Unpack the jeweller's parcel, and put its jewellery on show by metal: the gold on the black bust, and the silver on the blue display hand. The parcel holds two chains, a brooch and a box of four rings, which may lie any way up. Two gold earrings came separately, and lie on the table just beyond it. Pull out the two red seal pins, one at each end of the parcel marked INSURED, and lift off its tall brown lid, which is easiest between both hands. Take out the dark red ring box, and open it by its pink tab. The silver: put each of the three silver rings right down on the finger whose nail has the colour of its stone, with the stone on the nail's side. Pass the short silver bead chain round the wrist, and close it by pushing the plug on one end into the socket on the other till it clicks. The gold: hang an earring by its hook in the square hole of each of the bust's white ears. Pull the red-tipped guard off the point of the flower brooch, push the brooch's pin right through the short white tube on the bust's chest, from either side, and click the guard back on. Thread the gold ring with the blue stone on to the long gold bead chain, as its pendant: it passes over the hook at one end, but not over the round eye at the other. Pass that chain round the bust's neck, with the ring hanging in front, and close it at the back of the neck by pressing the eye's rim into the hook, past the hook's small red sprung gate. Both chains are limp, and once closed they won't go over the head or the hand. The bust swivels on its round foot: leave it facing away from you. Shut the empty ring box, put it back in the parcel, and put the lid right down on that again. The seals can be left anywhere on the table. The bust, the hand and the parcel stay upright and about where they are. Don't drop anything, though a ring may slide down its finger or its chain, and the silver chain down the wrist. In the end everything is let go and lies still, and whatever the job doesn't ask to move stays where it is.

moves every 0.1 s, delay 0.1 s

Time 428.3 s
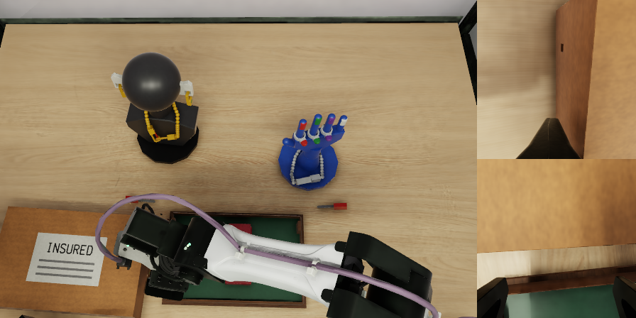C566 R466706290463593505512500599078 L389704297527596512596474491000

R488498497500495504500
R489499497500495504500
R491499498499496503500
R494500498499498502500
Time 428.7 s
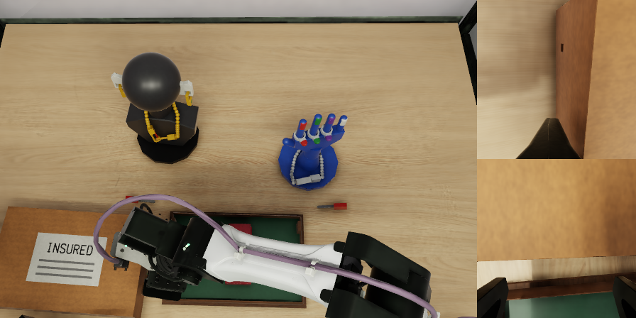C566 R464705290461592504510500600078 L389704297527596512596474491000

R497500499
hold
hold
hold
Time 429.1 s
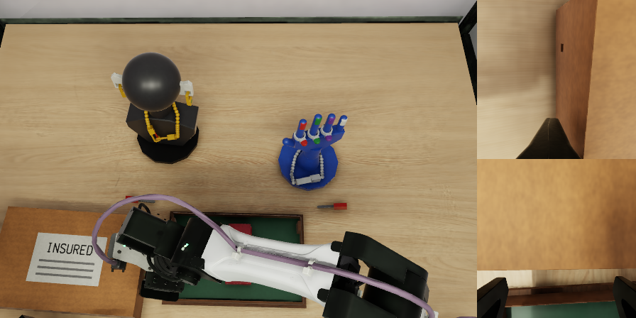C566 R463705289459591503508501600078 L389704297527596512596474491000

hold
R495499501501500500500 L505500498
R490498502501500501500 L510500498500500499500
R486496503501500503500 L514499496499500497500
R487495503502500505500 L514496496499499496500
R486493504502501506500 L515493496499499495500
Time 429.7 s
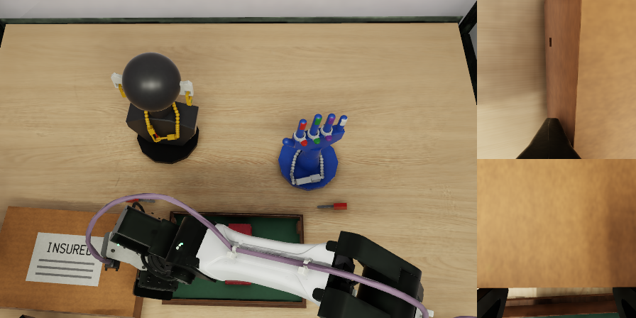C566 R460705290458591503507500600078 L391705296528595510596472491000

R482489505503500509500 L519493493498499493500
R477486507504500511500 L523493491497499491500
R472483508504500513500 L528493489496499488500
R469481509505500515500 L531493487496499487500
R466479510505500516500 L534492486495499486500
R463477511506500517500 L536492485495499485500
R463477511506500518500 L536492485494499484500
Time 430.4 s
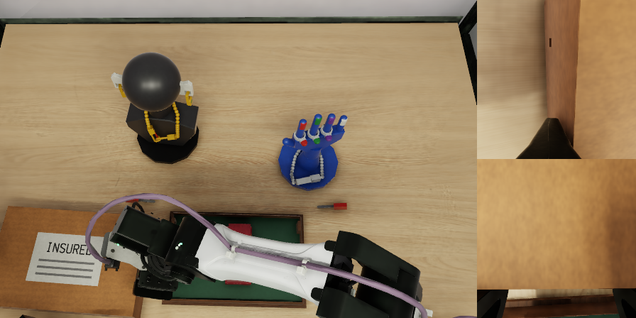C566 R460705290458591503507500600078 L391705296528596510596473490000

R461475511506500519500 L538491484494499483500
R459473512506500520500 L541491482493499482500
R456471512507500521500 L543491481493499481500
R454470513507500522500 L545491480492499480500
R454469513507500522500 L545491480492499480500
R454469513507500522500 L545491480492498480500
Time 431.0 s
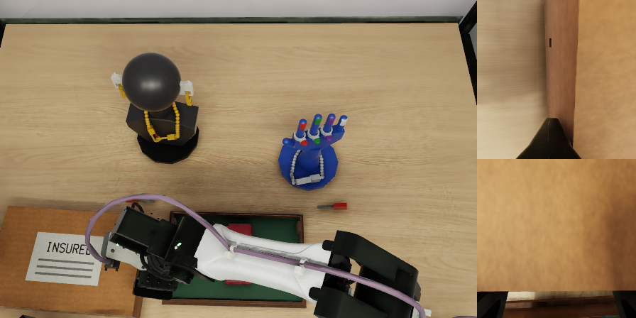C566 R460706290459591503507500600078 L391705296528596511596473490000

R454468513507500523500 L545491480492499480500
R455467513507500523500 L545491480492499480500
R455467512507500523500 L545491480492499480500
R455467513507500523500 L545491480492499480500
R455467513507500523500 L545491480492499480500
R455467512507500523500 L545491480492499480500
R456456512507500522500 L545478481492499480500
R457444512507500522500 L545466481492499480500
R464430512507500522500 L550451482493499480500
R464433512507500522500 L550455482492498480500
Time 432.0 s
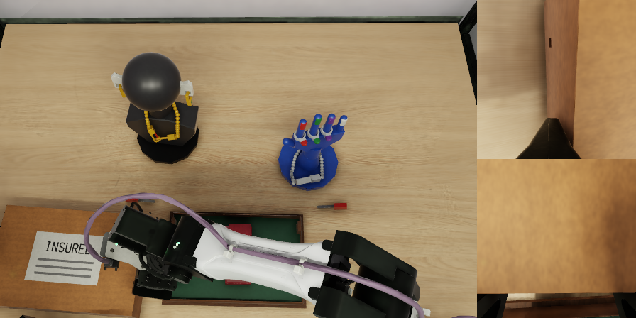C566 R459705290459591503508500600078 L391703297527596511596474490000

R473425511506499522500 L557450481492498479500
R472428510506499523500 L556464480491498478500
R469431510506499523500 L554471479490498477500
R465437510507499524500 L550479479490497478500
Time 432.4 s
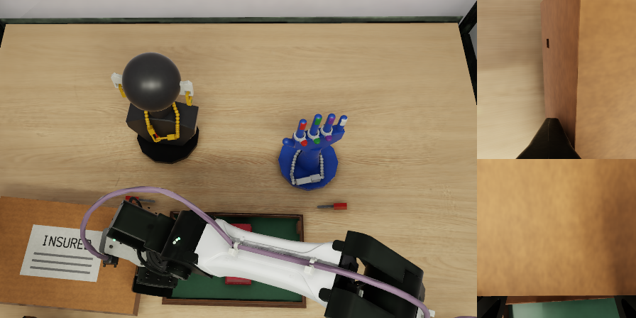C566 R461700291460592504508500600078 L393694298525596512596476488000

R478442511506498523500 L562478481491497478500
R492442513506498522500 L575473484492497479500
R491442512506498523500 L573474483492497479500
R483446509506497523500 L565479478491496477500
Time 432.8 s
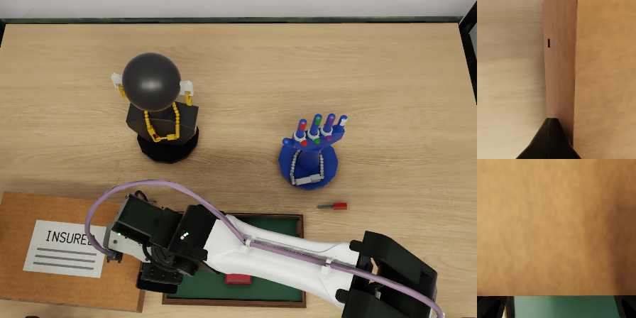C566 R466694293460592505509499600078 L398690300522597514597480486000

R477453507506496522500 L559484475489494476500
R487459508506496521500 L567487478490495476500
R500458510506496521500 L577486481491496477500
R495455509506496523500 L572485481492496477500
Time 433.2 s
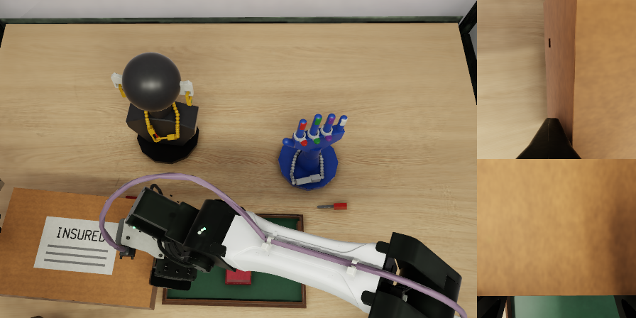C566 R472693293462592504508499600078 L404688300523597512597479487000

R489453510506496524500 L564484481493495478500
R492457510506496523500 L563486482493494478500
R502462511506496521500 L571487484493496478500
R503461511506496521500 L571486486494496479500
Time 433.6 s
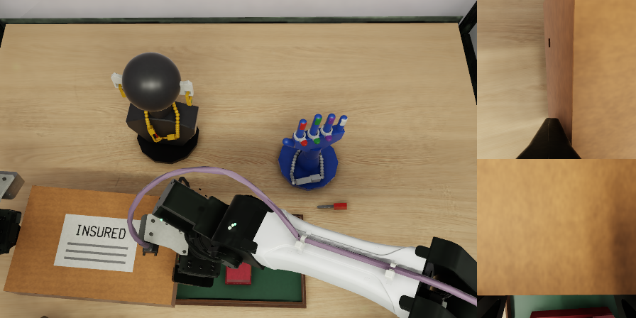C566 R481691293461592503508500600078 L413687300523596512597478487000

R505459511507495521500 L571485488495495480500
R507462512506495521500 L571488488494495480500
R505467511506495520500 L568490487494496480500
R506468511506495520500 L568491489494496480500
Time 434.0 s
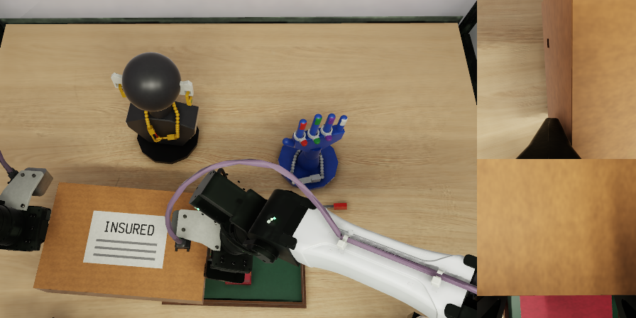C566 R492688295460592503507499600078 L424685300524596513597478487000

R507468511507495520500 L568490490495496481500
R504470511506495520500 L564491491495497482500
R506470511506495520500 L565490493496497482500
R506472512506494520500 L564490494496497483500
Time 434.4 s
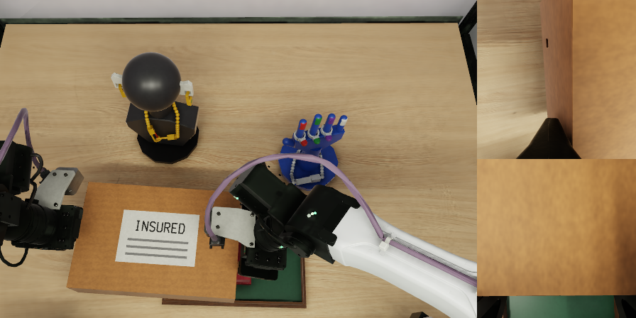C566 R505688295461592502506500600078 L437685300526596512596475489000

R503474512506494520500 L560490496497498484500
R505475511506495520500 L562490498498498484500
R506476511506495519500 L563489502499497485500
R504478510506496519500 L561489504500498485500
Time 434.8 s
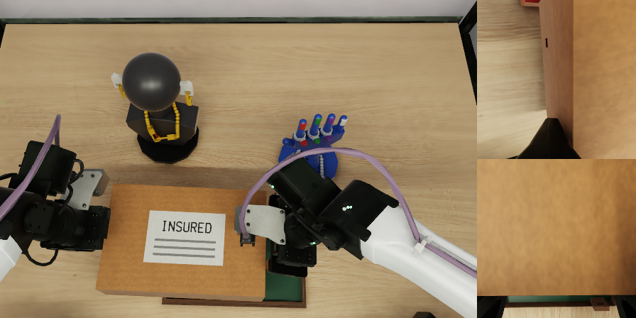C566 R516687296461592500504501600078 L448685300527596511596473491000

R507479510505495519500 L564488507501498485500
R508480510505495519500 L565485511503498484500
R508482509504495518500 L564483514505499484500
R503489507504495517500 L561485518507500483500
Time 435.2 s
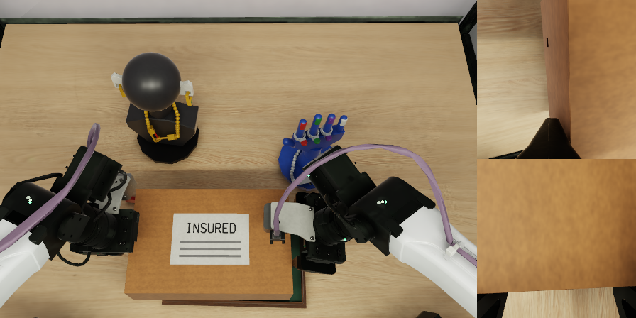C566 R528687297461592500504501600078 L459688298526596507597475494000

R496494504504495517500 L555486521508500483500
R491499501502495517500 L551488523510500483500
R488497502502496517500 L546487522510501483500
R483496505503497517500 L541488520510501484500
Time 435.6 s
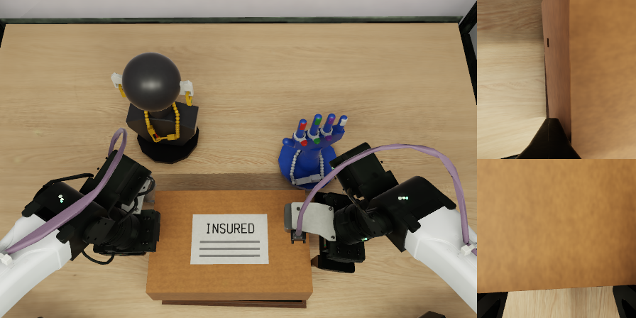C566 R535690297460592499502502600079 L467690299527596507596473496000

R479495506504497517500 L535490517509502484500
R477496505504498517500 L533492516508502485500
R476496505503498516500 L533493516508502484500
R476497505503498516500 L533492517508502484500
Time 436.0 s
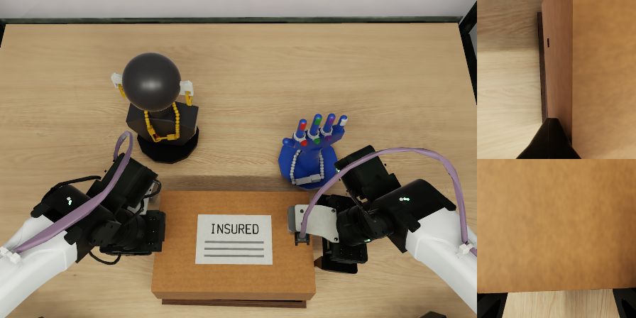C566 R536692298460592500501501600079 L467693299527596507596473496000

R477496505503498516500 L533492517509502484500
R477497505502498516500 L533490517509502484500
R477494505502498516500 L533487517509502484500
R477492504502498515500 L533484517509503484500
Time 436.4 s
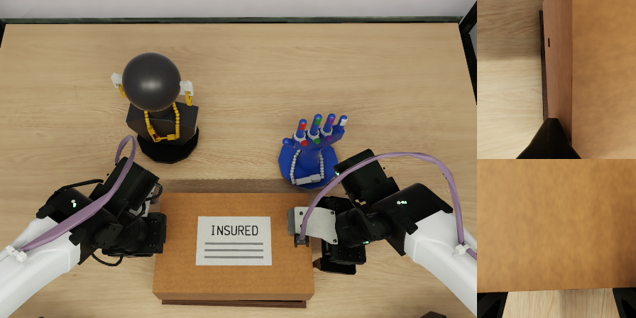C566 R536694298459591501501500600079 L467696299527596508596473496000

R477491504501499515500 L534482517509503484500
R477490504501499515500 L534481517508503484500
R477490504501499515500 L534481517508503484500
R477490503501499515500 L534481517508503484500
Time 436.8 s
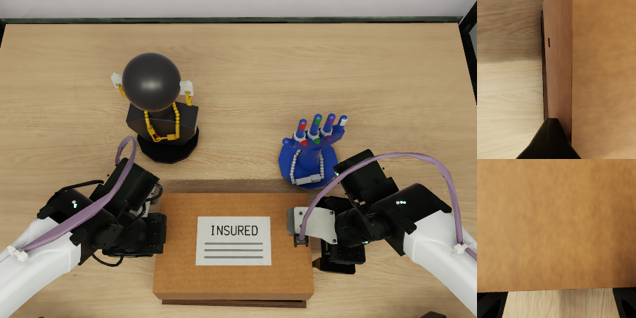C566 R535695298459591501501499600079 L467696299527596507596474496000

R477490503501499515500 L534480517509503484500
R478490504501499515500 L534480517509503484500
R478490503501499515500 L534480517509503484500
R478492502501500515500 L535483517509504484500
R479494500502501515500 L536485516509505484500
R480495499502501515500 L537486516508505484500
R479492500502501515500 L536485516509505484500
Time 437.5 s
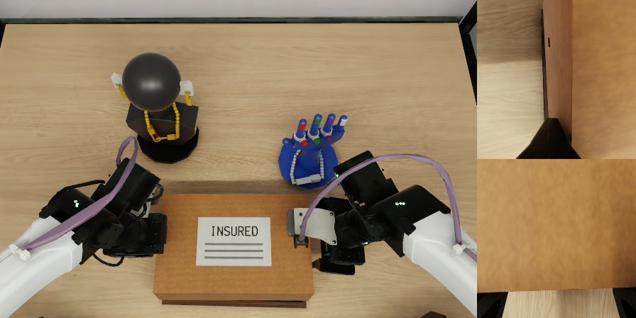C566 R536696298459591501501500600079 L467697299526596507596474496000

R478488502502501515500 L535483517509505483500
R478487503502500515500 L535482517509504483500
R478487502502500515500 L535481517509504483500
R478487502502500515500 L535481517509504483500
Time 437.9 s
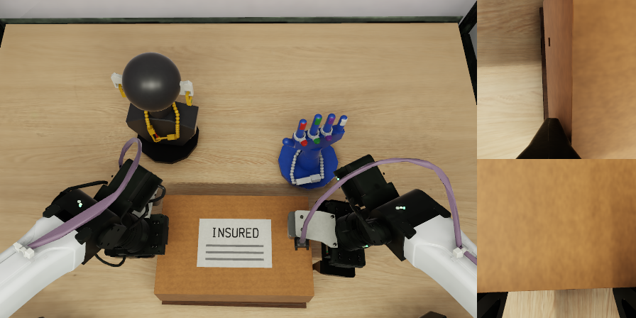C566 R536697297459591501501499600079 L467698299526596506596474496000

R478487502501500515500 L535480517509504483500
R478487503501500515500 L535481517509504483500
R478487503501500515500 L535481517509504483500
R478491501501501515500 L535484516509505483500
R478494500502501515500 L535488516509505483500
R478496499502501515500 L536490514509505483500
R478495498502501515500 L535490513509505484500
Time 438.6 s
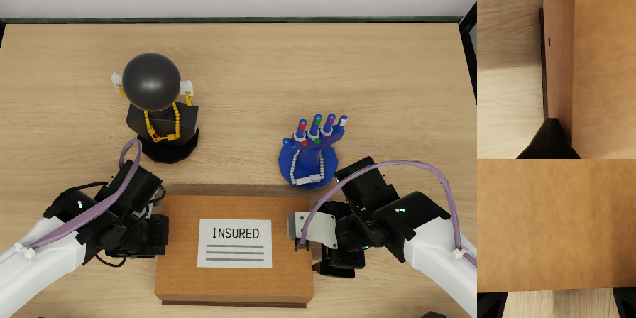C566 R536698297459591502502499600079 L468699299527596507596474496000

R477492498502500515500 L535487511508505484500
R477490498502500515500 L535485511508504483500
R477491500502500515500 L535485513509504483500
R477493501502500515500 L535487514509504483500
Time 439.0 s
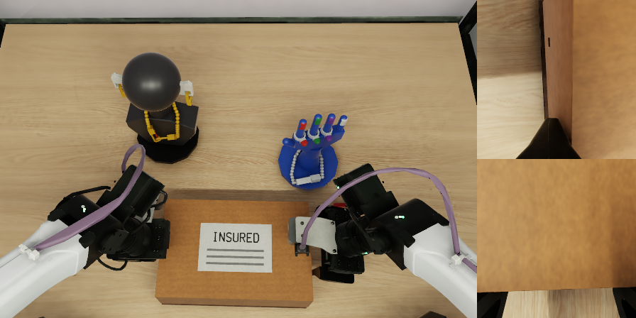C566 R536700295458591502503499600079 L468701298526596506596474495000

R477495501502500514500 L535487514509504483500
R477495502501500514500 L535487514509504483500
R477495502501500514500 L535488515508504483500
R478496502501500514500 L536488515508504483500
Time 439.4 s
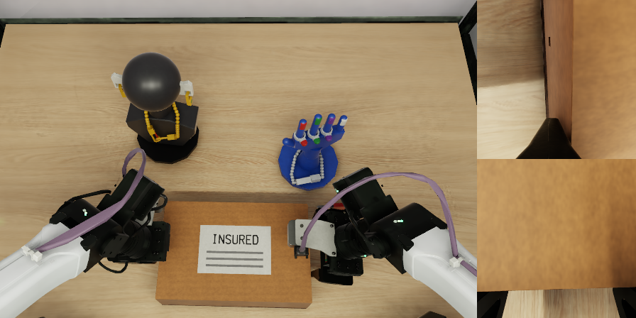C566 R536701295458591503503498600079 L468703297527596507596474494000

R477495503501500514500 L536487515508503483500
R477493503501500514500 L535485515508503483500
R477491503501500514500 L535483515508503484500
R477490503501500514500 L535482515508504484500
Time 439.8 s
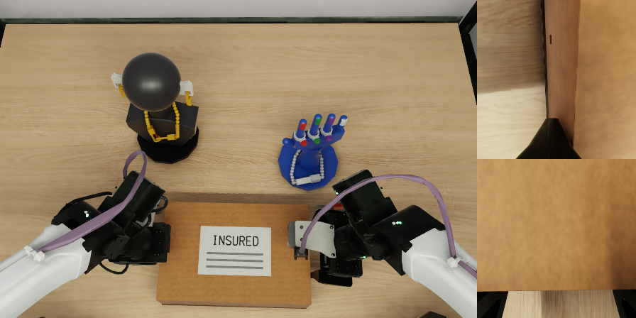C566 R536703295458591503503499600079 L468704297527596507596473494000

R477490503501500514500 L535482516508503484500
R477490503501500514500 L535482516508503484500
R477490503501500514500 L535482516508503484500
R477490503501500514500 L535482516508503484500
R484492501500500510500 L526485513508502487500
R491495500499500507500 L517487511507500491500
R498498498498500503500 L509489509507499494500
R505501496497500500500 L500490507506498497500
R510491495497500499500 L493487506506497500500
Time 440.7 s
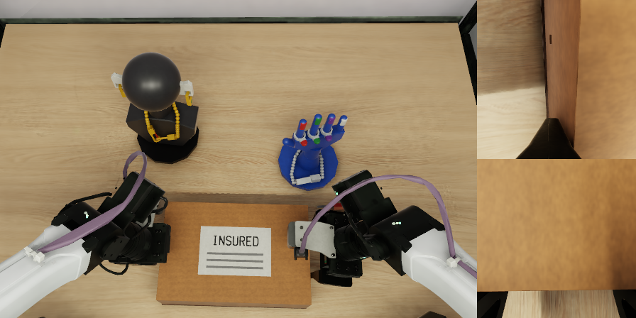C566 R536703294458591502503499600079 L468704297527596508596473494000

R515482494497500498500 L485484505505496502500
R524467493497500499500 L476469504504496503514
R531458489496500499500 L469455506503496503513
R538452485495500499500 L462438508504498502539
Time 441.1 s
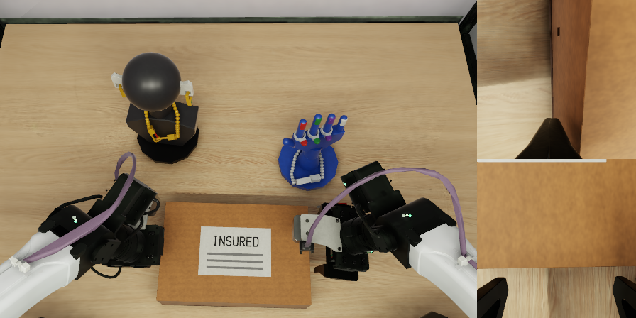C566 R540695298458590506504495600079 L463699296526596508596474497012

R539451480493498499500 L460429508505500501527
R529469475491497499500 L469449502503502501518
R516486473490496499500 L481471495500503502500
R506500472490496500500 L493490492498504502500
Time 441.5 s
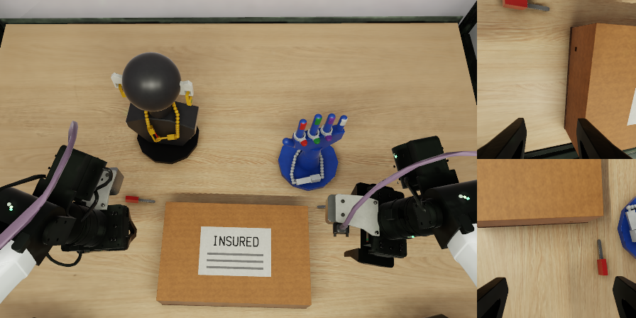C566 R549682300459591509506493600079 L454683299526595514596474499039

R502502476491497500500 L498494497500503501500
R501501482493499501500 L500493503
R500501485494500501500 L501492506504501500500
R500500488495500501500 L501492507504500499500
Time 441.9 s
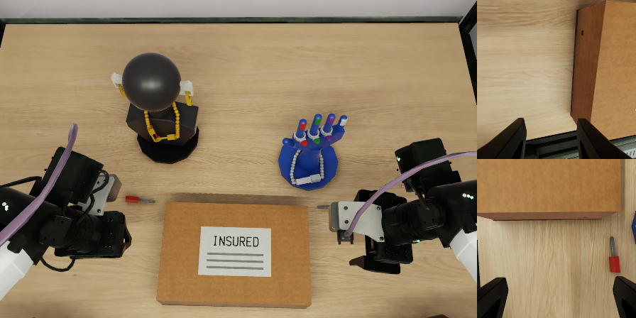C566 R550682296459591503503498600079 L453683296525596509597475496039

R500501491497500501500 L501492506503500499500
R501501494 L500495504
R501502497 L499498503
R501502499
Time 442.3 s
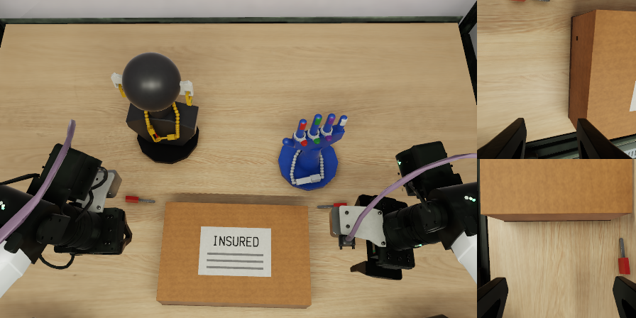C566 R550681294458591501502500600079 L453681298526596512597475495039

R501503500
R501503500
R501502501
R501501501
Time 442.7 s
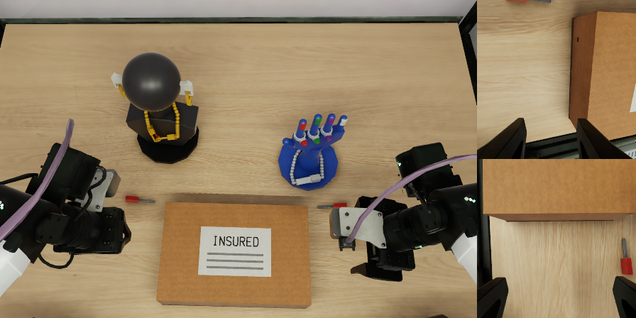C566 R550682293458591500502501600079 L453681298526596512597475496039

hold
hold
hold
hold
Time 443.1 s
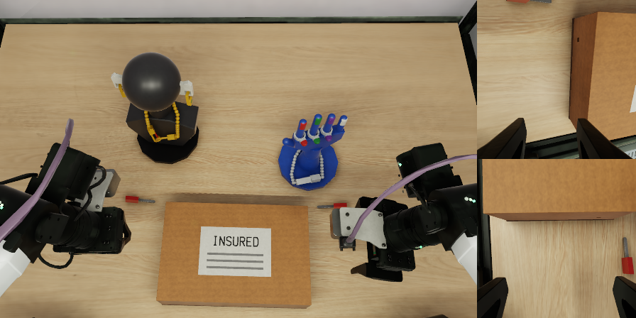C566 R550682293458591500503501600079 L453681298526596512597475496039

hold
hold
hold
hold
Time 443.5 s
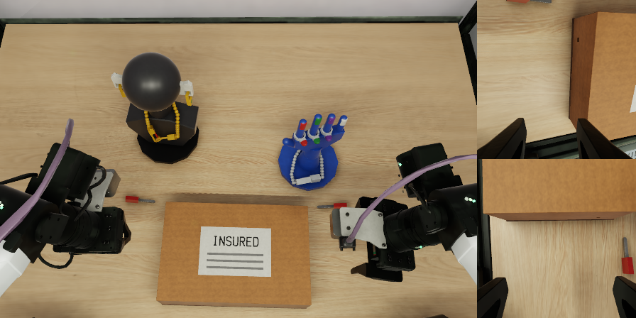C566 R550682293458591500503501600079 L453681298526596512597475496039

hold
hold
hold
hold
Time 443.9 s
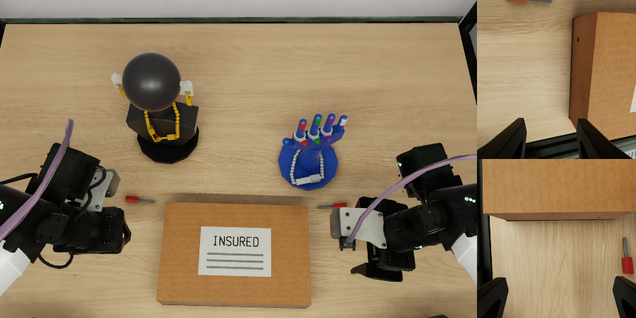C566 R550682293458591500503501600079 L453681298526596512597475496039

hold
hold
hold
hold
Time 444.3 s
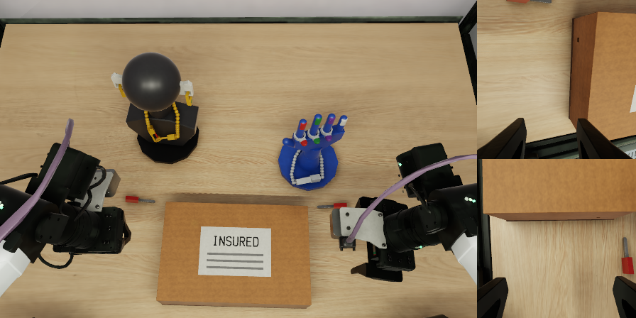C566 R550682293458591500503501600079 L453681298526596512597475496039

done
